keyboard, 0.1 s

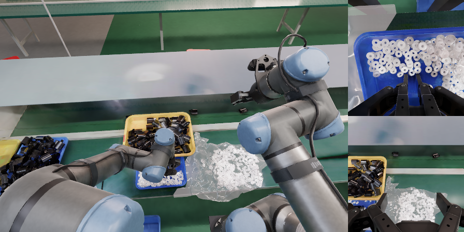R 265 495 478, -5 87 49, 100 1 9, 88. L -39 889 387, 0 100 0, -100 0 -5, 17. Camera 908, 0 77 64, 100 1 0

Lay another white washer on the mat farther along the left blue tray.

L> f1
